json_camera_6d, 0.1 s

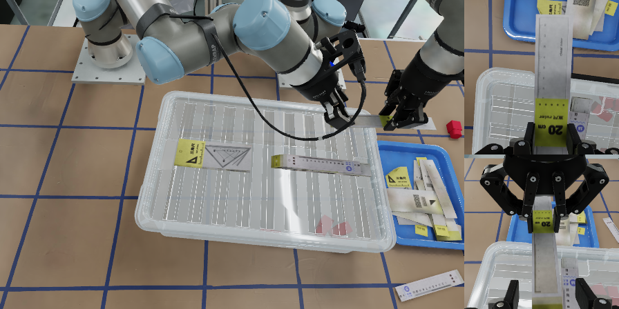R 242 -93 639, 67 35 66, 3 87 -48, 59. L 349 -78 671, -7 49 87, 3 87 -49, 34. Camera 830, 6 -49 -87
{"right": {"position": [0.242, -0.093, 0.639], "rotation": [0.745, -0.340, -0.573, 0.026, 0.874, -0.485], "gripper": 0.059}, "left": {"position": [0.349, -0.078, 0.671], "rotation": [0.997, 0.009, 0.074, 0.028, 0.869, -0.493], "gripper": 0.034}}

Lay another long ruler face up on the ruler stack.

{"right": {"position": [0.268, -0.081, 0.663], "rotation": [0.745, -0.341, -0.574, 0.027, 0.874, -0.485], "gripper": 0.060}, "left": {"position": [0.349, -0.078, 0.671], "rotation": [0.997, 0.010, 0.073, 0.028, 0.869, -0.494], "gripper": 0.023}}
